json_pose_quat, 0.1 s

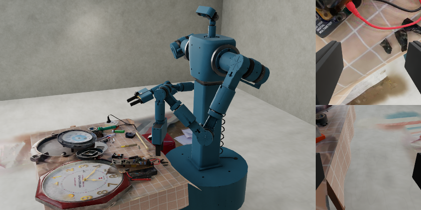R 386 -419 99, 94 1 -35, 2 -100 1, 72. L 441 323 96, 0 -1 -100, -55 -83 1, 50. Camera 945 1678 867, -32 -88 -34, -94 34 0
{"right": {"position": [0.386, -0.419, 0.099], "rotation": [0.000, -0.820, -0.011, -0.572], "gripper": 0.072}, "left": {"position": [0.441, 0.323, 0.096], "rotation": [0.004, 0.958, -0.288, 0.003], "gripper": 0.050}}

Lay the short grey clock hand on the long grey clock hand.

{"right": {"position": [0.385, -0.417, 0.097], "rotation": [0.000, -0.821, -0.011, -0.571]}, "left": {"position": [0.439, 0.313, 0.096], "rotation": [0.000, 0.947, -0.321, 0.001], "gripper": 0.049}}
